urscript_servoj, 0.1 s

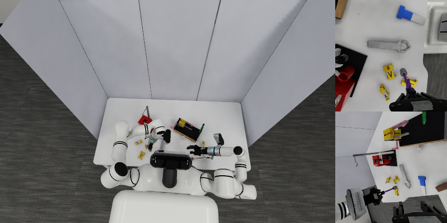R joints -4 100 -87 -92 90 84 20, 251 -131 207, 16 81 -57, -34 -50 -80, 46. L joints -70 -100 143 77 -66 -94 17, 285 162 140, -3 28 -96, -100 -3 2, 5. Camera -151 -2 1458, 48 3 -88, 7 -100 0
servoj([-0.0673, 1.7452, -1.5153, -1.6119, 1.5648, 1.4663, 0.3408]) # right
rq_move(65) # right
servoj([-1.2194, -1.7369, 2.5007, 1.3449, -1.1442, -1.6482, 0.2985]) # left
rq_move(235) # left

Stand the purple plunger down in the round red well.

servoj([-1.2905, -1.6597, 2.4870, 1.2554, -1.1629, -1.5677, 0.7059]) # left
rq_move(255) # left
